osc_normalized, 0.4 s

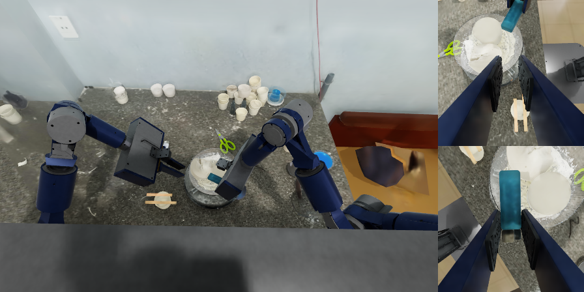R 372 -23 190, 10 26 -96, 88 -47 -4, 22. L 392 116 220, 0 -60 -80, -100 1 0, 18. Base. Head 0 57. Camera 120 2 780, 54 -1 -84, 1 -100 2

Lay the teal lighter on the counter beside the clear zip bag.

[0.112, 0.081, 0.010, 0.050, -0.061, 0.661, 1.00, 0.010, -0.296, 0.073, -0.066, -0.001, -0.003, 0.60, 0.000, 0.000, 0.000, 0.000, 0.000]
